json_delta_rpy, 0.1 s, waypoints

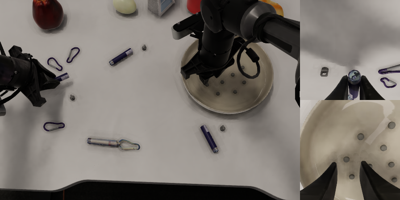R 359 -98 45, -3 -1 -100, 56 -83 0, 25. L 327 251 40, 29 -42 -86, 84 55 2, 11. Camera -9 -8 715, 41 5 -91, 7 -100 -2

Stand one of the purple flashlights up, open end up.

{"right": {"position": {"x": 0.1, "y": 0.0, "z": -0.4}, "rotation": {"roll": 0.6, "pitch": -0.5, "yaw": -0.3}}, "left": {"position": {"x": -2.1, "y": 0.2, "z": -11.3}, "rotation": {"roll": -1.3, "pitch": 1.3, "yaw": 0.2}, "grip": 0.00}}
